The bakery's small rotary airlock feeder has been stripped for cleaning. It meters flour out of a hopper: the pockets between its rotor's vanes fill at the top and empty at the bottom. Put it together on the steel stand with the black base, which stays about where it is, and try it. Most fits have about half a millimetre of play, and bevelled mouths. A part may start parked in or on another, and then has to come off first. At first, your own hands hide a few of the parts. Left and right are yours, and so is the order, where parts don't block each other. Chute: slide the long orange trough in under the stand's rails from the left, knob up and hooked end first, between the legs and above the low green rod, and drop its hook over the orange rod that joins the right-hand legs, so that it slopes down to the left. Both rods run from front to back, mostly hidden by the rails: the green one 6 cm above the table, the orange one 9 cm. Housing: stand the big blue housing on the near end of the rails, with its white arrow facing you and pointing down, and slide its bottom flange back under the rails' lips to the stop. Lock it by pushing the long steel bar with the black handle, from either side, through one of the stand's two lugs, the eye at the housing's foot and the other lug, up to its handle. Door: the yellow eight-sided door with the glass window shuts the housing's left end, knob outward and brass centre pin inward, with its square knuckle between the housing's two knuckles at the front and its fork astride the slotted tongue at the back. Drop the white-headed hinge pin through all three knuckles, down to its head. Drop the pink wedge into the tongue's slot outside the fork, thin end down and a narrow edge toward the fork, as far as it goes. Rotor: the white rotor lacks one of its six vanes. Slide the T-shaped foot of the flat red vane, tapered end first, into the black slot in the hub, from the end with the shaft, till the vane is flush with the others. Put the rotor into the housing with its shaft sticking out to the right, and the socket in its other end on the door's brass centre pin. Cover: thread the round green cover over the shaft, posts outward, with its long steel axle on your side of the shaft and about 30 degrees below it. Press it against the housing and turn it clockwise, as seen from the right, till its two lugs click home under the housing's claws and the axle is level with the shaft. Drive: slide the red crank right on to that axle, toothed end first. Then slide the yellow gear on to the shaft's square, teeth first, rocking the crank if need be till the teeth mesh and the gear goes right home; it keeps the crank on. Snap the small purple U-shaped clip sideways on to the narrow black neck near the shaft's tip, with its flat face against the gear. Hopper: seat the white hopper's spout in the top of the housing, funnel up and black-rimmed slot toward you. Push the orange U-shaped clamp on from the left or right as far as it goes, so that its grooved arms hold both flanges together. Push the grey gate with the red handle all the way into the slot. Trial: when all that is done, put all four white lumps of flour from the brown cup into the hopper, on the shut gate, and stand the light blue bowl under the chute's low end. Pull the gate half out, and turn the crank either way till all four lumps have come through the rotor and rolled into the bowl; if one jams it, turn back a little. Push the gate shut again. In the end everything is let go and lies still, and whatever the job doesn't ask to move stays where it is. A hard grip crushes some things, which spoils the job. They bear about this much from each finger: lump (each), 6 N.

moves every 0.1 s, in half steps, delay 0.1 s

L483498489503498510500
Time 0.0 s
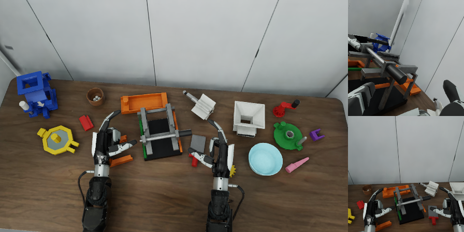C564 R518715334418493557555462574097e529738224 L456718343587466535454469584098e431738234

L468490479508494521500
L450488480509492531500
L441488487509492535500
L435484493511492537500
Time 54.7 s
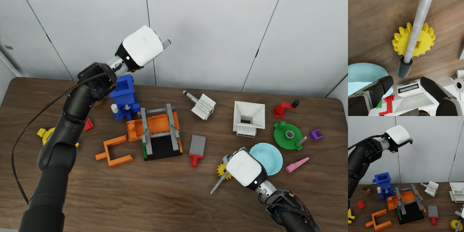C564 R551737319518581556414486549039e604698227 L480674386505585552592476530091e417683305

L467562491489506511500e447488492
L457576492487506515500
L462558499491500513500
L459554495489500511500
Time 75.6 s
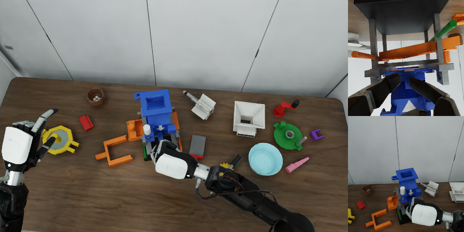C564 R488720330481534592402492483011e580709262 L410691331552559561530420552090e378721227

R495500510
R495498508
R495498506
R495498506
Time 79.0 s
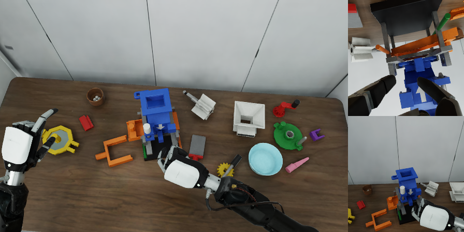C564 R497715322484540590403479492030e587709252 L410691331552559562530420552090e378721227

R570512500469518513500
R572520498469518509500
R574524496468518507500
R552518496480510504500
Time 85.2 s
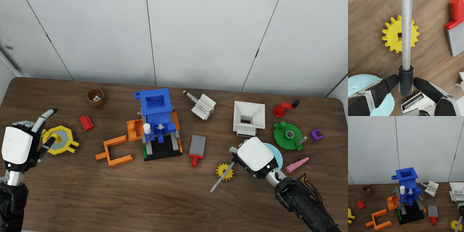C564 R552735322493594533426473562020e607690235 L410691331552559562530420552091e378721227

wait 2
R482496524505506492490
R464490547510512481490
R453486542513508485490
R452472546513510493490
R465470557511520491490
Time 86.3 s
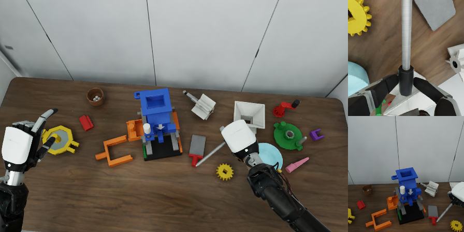C564 R545729339519590540440478577020e596701248 L410691331552559562530420552091e378721227

R484460529505534512490
R492460523503534514490e436548529
R493464517501534516490e422562523
R493474507500534520490
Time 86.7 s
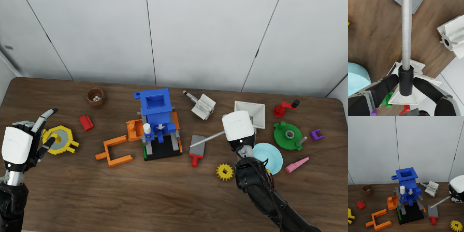C564 R545722344524590536463474589020e585710254 L410691331552559562530420552091e378721227

R492484497496532522490
R492492497497518514490
R492496501501504506490
hold
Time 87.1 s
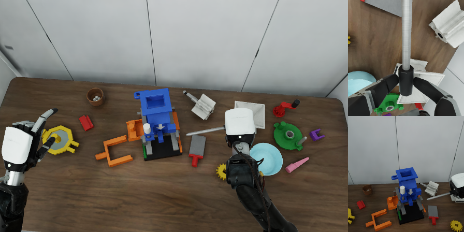C564 R544719344520593530481473594020e574717258 L410691331552559562530420552091e378721227

Re490508497
Re490508497
hold
hold
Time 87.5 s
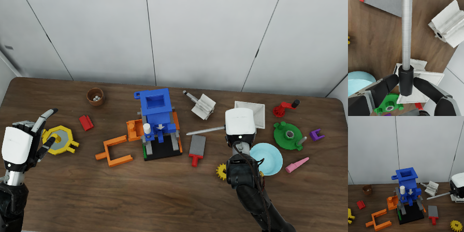C564 R544719344519593530481473594020e573718257 L410691331552559562530420552091e378721227

hold
hold
hold
hold
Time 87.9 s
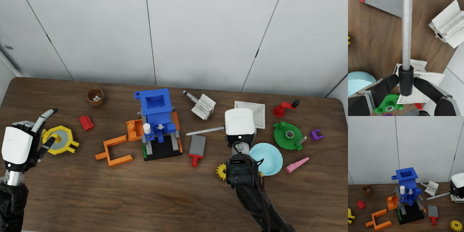C564 R544719344520593530481473594020e572718257 L410691331552559562530420552091e378721227

hold
R496498500500502504490
R494498499501506506490
R488500499e458526498
R484500497e451530494
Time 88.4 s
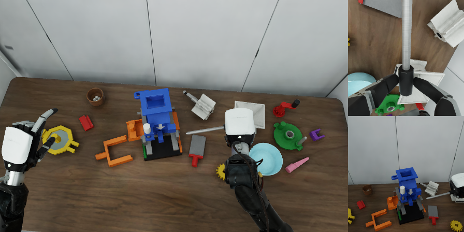C564 R544718345519593531483472595020e570719257 L410691331552559562530420552091e378721227

R478502496
R488502495
R496500498e477512494
Re482512496
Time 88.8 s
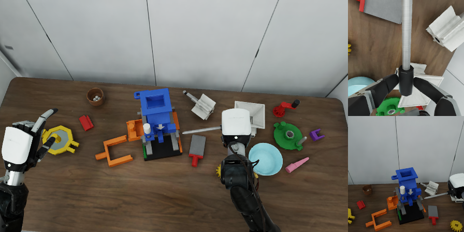C564 R541718344518593530484472595020e564723257 L410691331552559562530420552091e378721227

hold
hold
hold
hold
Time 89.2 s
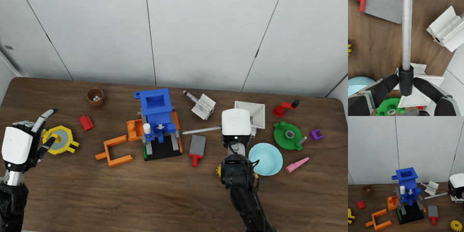C564 R541719344518594530484472595020e562724257 L410691331552559562530420552091e378721227

R498498498502498500490
R498498498
R494498497
R488498497e453520496
R486498497e440524497
R480502498
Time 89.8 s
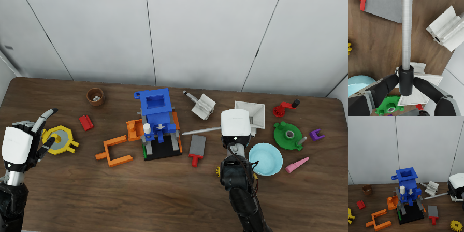C564 R540718344519593531483472594020e559726256 L410691331552559562530420552091e378721227

R484500497
R486500497
R484500497e460510499
R484502497e456512498
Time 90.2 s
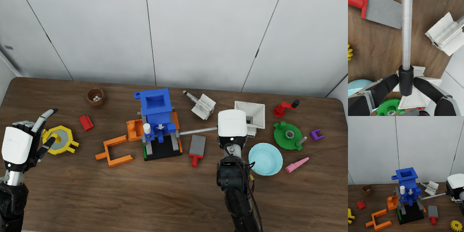C564 R538718343519593531483471594020e553728256 L410691331552559562530420552091e378721227

R482502496
R484502495
R488502497
R492502499
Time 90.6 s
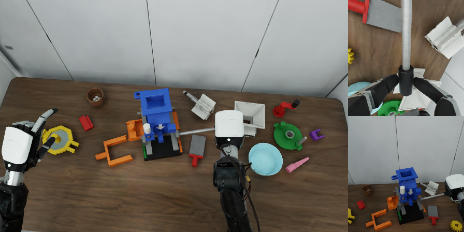C564 R536718343518593532484471594020e548729255 L410691331552559562530420552091e378721227

R494502501
R496500500
R496502500
R496502498
R496502498
hold
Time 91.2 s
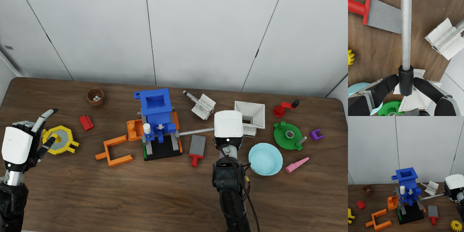C564 R535718343518593531484471594020e547729255 L410691331552559562530420552091e378721227

hold
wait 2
R496500498
R490500497
R478498496
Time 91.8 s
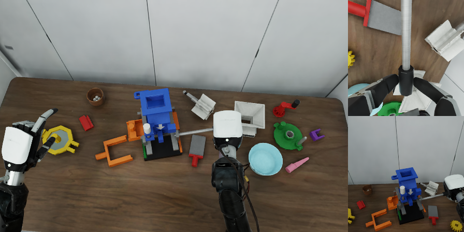C564 R534718343518593531484471594020e546730255 L410691331552559562530420552091e378721227

R467500495
R459500493e448508498
R461500493e444508497
R471500494
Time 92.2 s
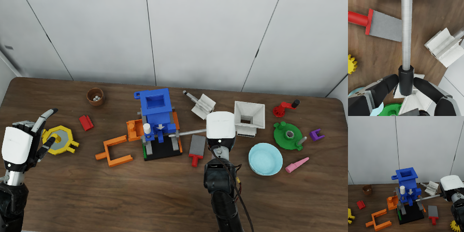C564 R529718342519593531483472594020e541730255 L410691331552559562530420552091e378721227

R482498496
R486498495
R484498497
R482498498e465502495
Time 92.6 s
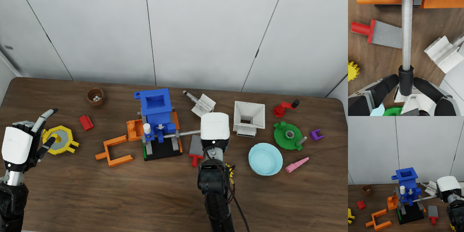C564 R525718341518593531484472595020e535731255 L410691331552559562530420552091e378721227

R486498497e465502495
R484500497
R486498497
R486498497
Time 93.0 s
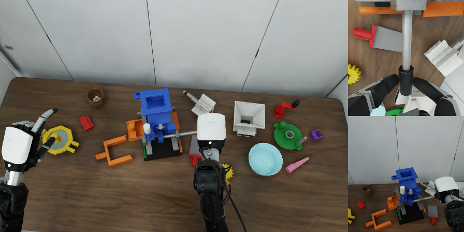C564 R523718340518594530484472595020e530731254 L410691331552559562530420552091e378721227

R486498499
R488498499
R490498499
R490498499
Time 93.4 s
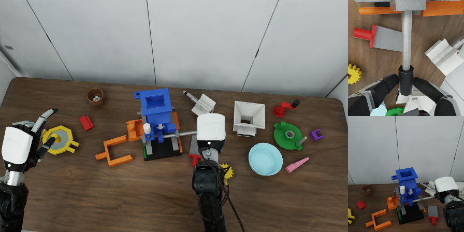C564 R523718340519593530485472595020e530731254 L410691331552559562530420552091e378721227

R490498499
R490498499
R490498499
R492498499
R492498499
R492498499
R492498499
R492498499
R492498499
R506498501
R521498506
R535498507
R547498508
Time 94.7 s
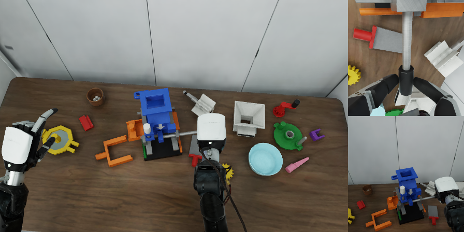C564 R523719340517594531483472595020e531731254 L410691331552559562530420552091e378721227

R555498509
R555498509e518498504
R543498506e510498503
R535500505
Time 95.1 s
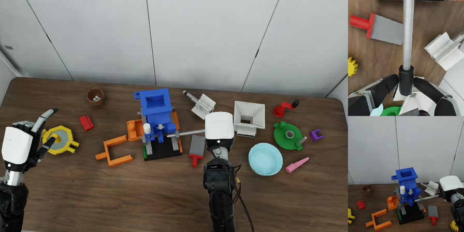C564 R529718341517593531483472594020e535731254 L410691331552559562530420552091e378721227

R531500505
R535498505
R533498505
R531498505
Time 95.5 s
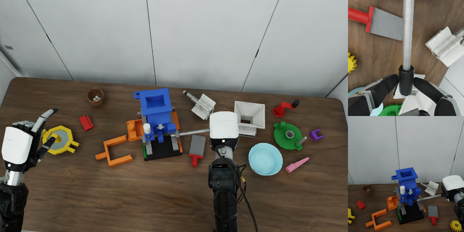C564 R532719342517594531483472594019e537731254 L410691331552559562530420552091e378721227

R520498504
R512498503
R510500501
R510500501
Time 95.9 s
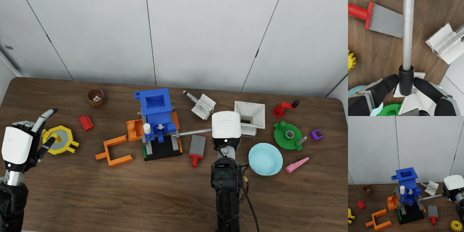C564 R533719342517594531483472594019e538731254 L410691331552559562530420552091e378721227

R512498503
R512498503
R512498503
R512498503
R510500501
R506500501
R506500501
R506500501
R504498500
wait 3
R504500502498498498490
R508500503498498496490
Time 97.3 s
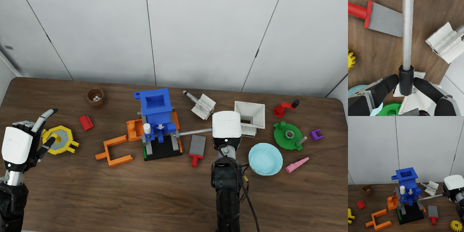C564 R534719342517593531483472594019e538731254 L410691331552559562530420552091e378721227

R500498502
R488500497
R471502494
R463502493
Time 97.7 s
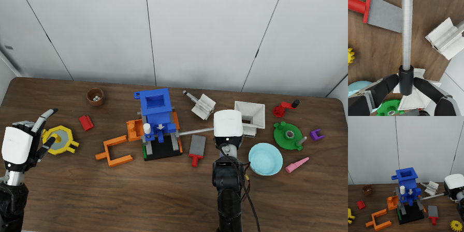C564 R535718343520593531483472595019e539730255 L410691331552559562530420552092e378721227

R451504492
R451502490
R465500491
R477498492
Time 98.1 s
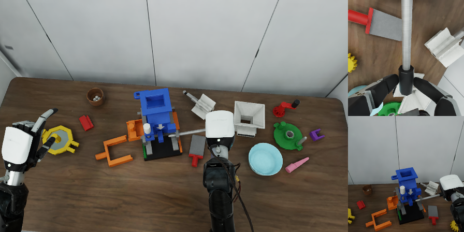C564 R529718342521593531482473595019e534731255 L410691331552559562530420552092e378721227

R488498497
R490500501
R488502501
R488504501
R490506499
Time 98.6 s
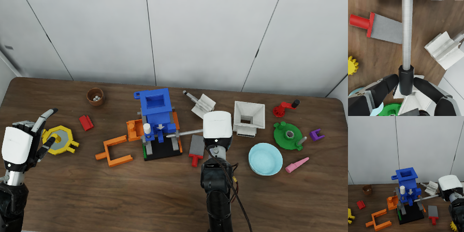C564 R528718342520593530482473595019e533731255 L410691331552559562530420552092e378721227

R492506497
R492506497
R492504495
R489502493
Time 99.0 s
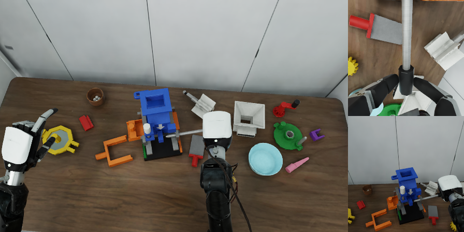C564 R527718342520593531482473595019e533731255 L410691331552559562530420552092e378721227

R489500493
R490498497
R490496499
R488498499
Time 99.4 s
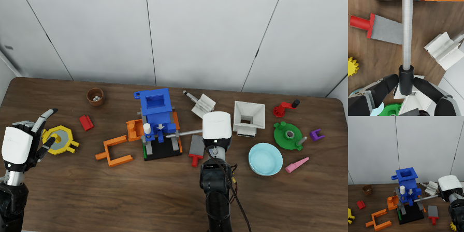C564 R527718341520593531483473595019e533731255 L410691331552559562530420552092e378721227

R488500501
R488502503
R488504503
R488506499
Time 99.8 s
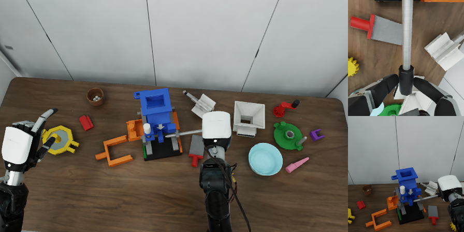C564 R527718341520593530483473595019e532731255 L410691331552559562530420552092e378721227

R490506497
R490504495
R492502495
R485502493
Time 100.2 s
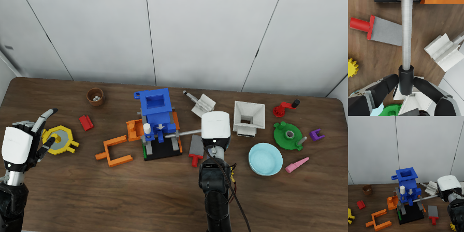C564 R526718341520593530482473595019e532731255 L410691331552559562530420552092e378721227

R479502494
R478502496
R478502496
R478500496
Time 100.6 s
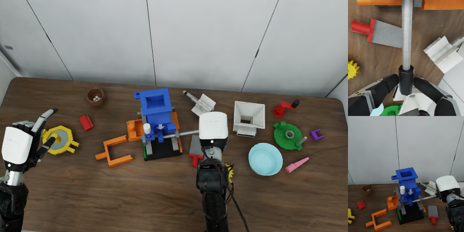C564 R525718341520593531482472594019e530731254 L410691331552559562530420552092e378721227

R478500496
R484502497
R490502497
R492502497
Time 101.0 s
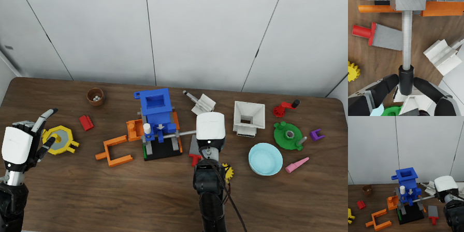C564 R523718341520593531482473595019e529731254 L410691331552559562530420552092e378721227

R492502497
R492502497
R492502499
R494500499
R494500501
R496500500
hold
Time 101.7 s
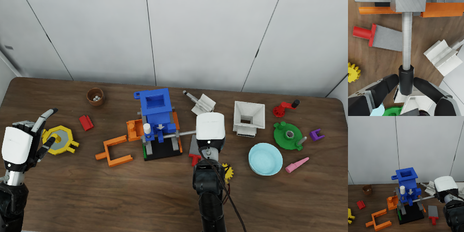C564 R522718341520593530483473595019e528731254 L410691331552559562530420552092e378721227

R498500500500500500521
R498500500500500500521
R498500500500498500515
R504500500
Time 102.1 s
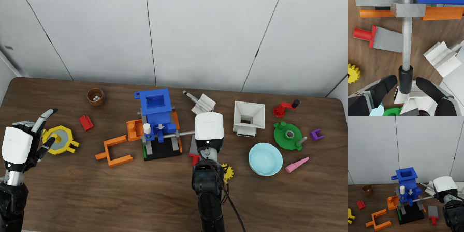C564 R521718340519593531482473595027e528731254 L410691331552559562530420552092e378721227

R506500499
R504500500
hold
R502478500
R500456498
R498438500
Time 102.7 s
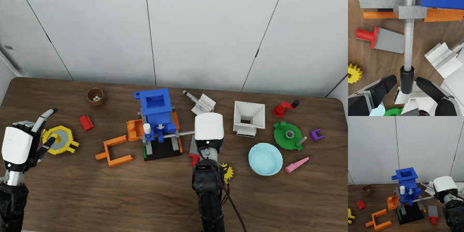C564 R521717340519594529482474595027e527730255 L410691331552559562530420552092e378721227

R494432501
R496456500
R492480501
hold
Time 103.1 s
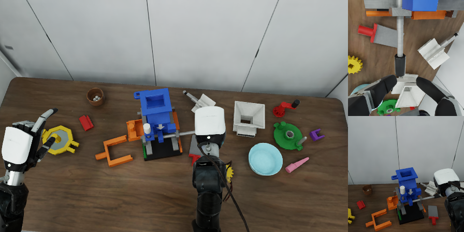C564 R520707340518593532481472594027e521726261 L410691331552559562530420552092e378721227

hold
R502504500
R502504498
hold
hold
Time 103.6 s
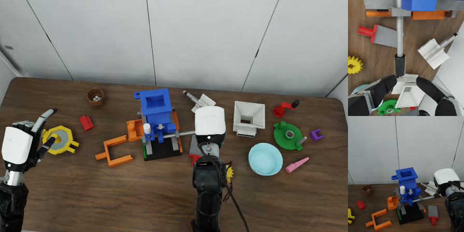C564 R520707340518593531481472594027e521726261 L410691331552559562530420552092e378721227

hold
hold
R523488508500488496478
R546476516501476494478
R556486523502474500492
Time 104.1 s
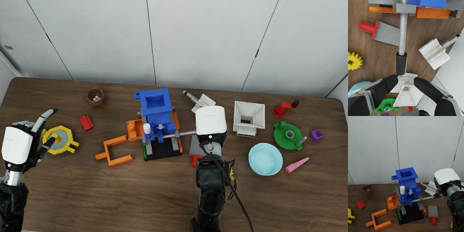C564 R522706340519593532474474593017e522726262 L410691331552559562530420552092e378721227

R542494517500486500500
R529502508
R506500501
hold
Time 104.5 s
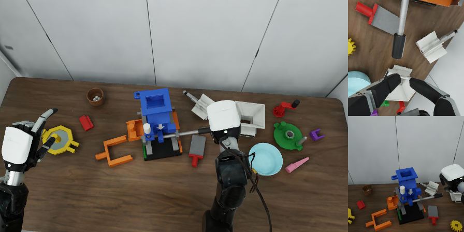C564 R529705343516593534466473590011e531724266 L410691331552559562530420552092e378721227

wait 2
R510514499492488505500
R522530500485476507500
R549536504478476504500e643480500
R549530510479478508500e617470502
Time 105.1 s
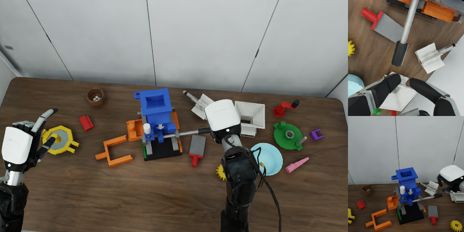C564 R528708343507595530455476586011e544723266 L410691331552559562530420552092e378721227

R539518509481480512500
R531510505483480513500
R524504500483480515500e579460503
R524502498481482518500e582456501
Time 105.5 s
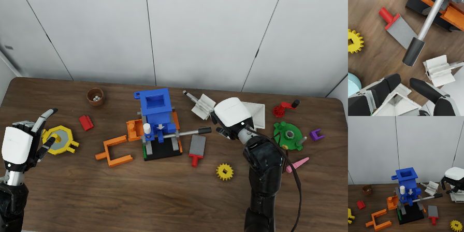C564 R532712342493599515441483579011e560718267 L410691331552559562530420552092e378721227

R528504496479486518500
R521504492478486520500
R515502491478488522500e550462502
R515500491478490522500e552462498
